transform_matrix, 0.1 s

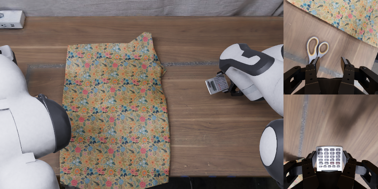R 611 -280 116, 26 32 -91, -87 -33 -37, 53. L 556 459 137, -15 -32 -94, -87 -40 28, 45. Camera 35 32 1146, 46 -1 -89, -1 -100 0
right matrix: 0.420 -0.870 0.259 0.611 -0.886 -0.332 0.324 -0.280 -0.196 -0.365 -0.910 0.116; gripper: 0.053
left matrix: 0.463 -0.874 -0.148 0.556 -0.858 -0.401 -0.320 0.459 0.220 0.275 -0.936 0.137; gripper: 0.045

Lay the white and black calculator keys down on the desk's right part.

right matrix: 0.566 -0.744 0.356 0.583 -0.794 -0.375 0.479 -0.246 -0.223 -0.554 -0.802 0.151; gripper: 0.013
left matrix: 0.578 -0.795 -0.187 0.534 -0.761 -0.442 -0.475 0.410 0.295 0.416 -0.860 0.158
